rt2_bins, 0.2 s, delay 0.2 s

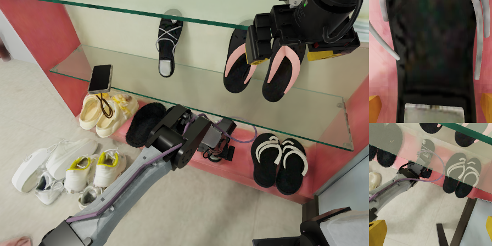R 273 -180 680, 44 -3 -90, -1 -100 3, 94. L 433 -127 121, 39 -14 -91, -38 -93 -2, 93. Camera -46 13 887, 65 -1 -76, -5 -100 -3

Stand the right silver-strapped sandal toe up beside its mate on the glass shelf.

0 128 128 128 128 128 128 0 128 128 128 128 128 128 115
